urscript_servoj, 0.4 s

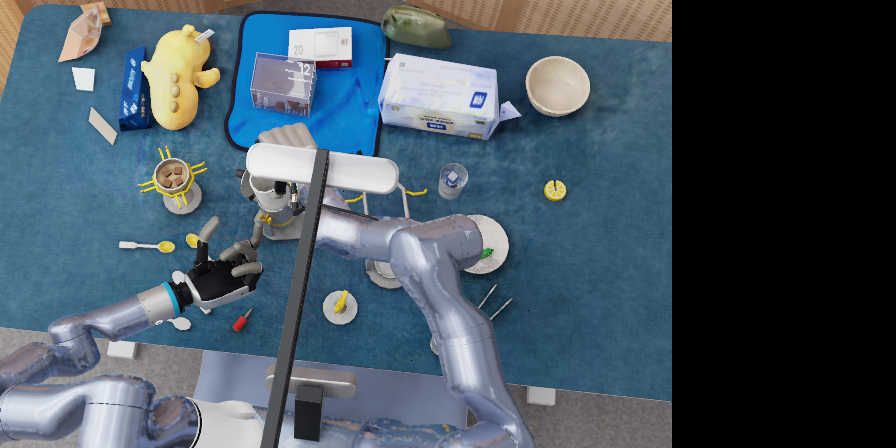R joints 118 -82 0 -80 31 32 -41, 440 120 179, -32 47 -82, 90 42 -11, 55, tips -19 91 127, -31 140 139, -27 82 75, -44 82 67, -61 88 57. L joints 2 -82 -39 -97 -8 -36 -50, 340 160 210, 97 5 24, 20 -76 -63, 72, tips 39 80 128, 56 145 137, 54 83 87, 90 89 99, 80 91 59. Camera -82 -48 1505, 32 3 -95, 11 -99 0
servoj([2.0543, -1.4310, 0.0063, -1.4020, 0.5391, 0.5511, -0.7112]) # right
rq_move(123) # right
set_thumb([-0.019, 0.091, 0.127]) # right
set_index([-0.031, 0.140, 0.139]) # right
set_middle([-0.027, 0.082, 0.075]) # right
set_ring([-0.044, 0.082, 0.067]) # right
set_little([-0.061, 0.088, 0.057]) # right
servoj([0.0290, -1.4380, -0.6759, -1.6888, -0.1378, -0.6249, -0.8644]) # left
rq_move(80) # left
set_thumb([0.039, 0.080, 0.128]) # left
set_index([0.056, 0.145, 0.137]) # left
set_middle([0.054, 0.083, 0.087]) # left
set_ring([0.090, 0.089, 0.099]) # left
set_little([0.080, 0.091, 0.059]) # left

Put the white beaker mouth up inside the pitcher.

servoj([1.9886, -1.5133, 0.0279, -1.3761, 0.4355, 0.5994, -0.6669]) # right
rq_move(236) # right
set_index([-0.031, 0.139, 0.139]) # right
rq_move(60) # left
set_thumb([0.039, 0.080, 0.127]) # left
set_index([0.056, 0.144, 0.137]) # left
